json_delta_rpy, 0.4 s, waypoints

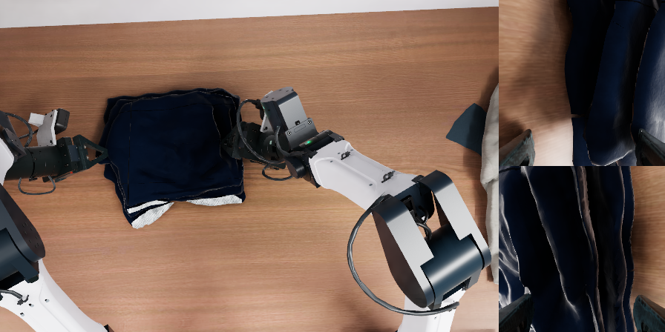R 402 33 66, 35 59 -73, -3 -77 -64, 64. L 406 334 34, 35 -59 -73, -1 -78 63, 65. Camera 34 23 910, 36 -1 -93, -5 -100 -1

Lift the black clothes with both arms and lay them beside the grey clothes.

{"right": {"position": {"x": -0.9, "y": 2.7, "z": -9.3}, "rotation": {"roll": -0.9, "pitch": 0.2, "yaw": 0.8}, "grip": 0.00}, "left": {"position": {"x": -2.2, "y": -18.9, "z": 0.1}, "rotation": {"roll": -1.8, "pitch": 1.5, "yaw": -0.9}, "grip": 0.00}}
